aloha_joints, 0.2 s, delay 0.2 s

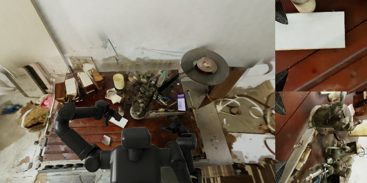R joints 32 -19 -28 -158 -3 64 53, 329 -250 111, 64 46 -61, 58 -82 -1, 95. L joints 59 134 37 -122 24 26 -47, 378 204 28, -3 -4 -100, -85 53 0, 94. Camera -121 -8 1339, 52 -2 -85, -4 -100 0
[1.030, 2.330, 0.654, -2.128, 0.420, 0.459, -0.816, 1.00, 0.559, -0.335, -0.492, -2.757, -0.057, 1.114, 0.932, 1.00]

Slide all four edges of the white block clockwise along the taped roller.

[1.064, 2.365, 0.673, -2.025, 0.424, 0.404, -0.830, 1.00, 0.559, -0.335, -0.492, -2.757, -0.057, 1.114, 0.932, 1.00]
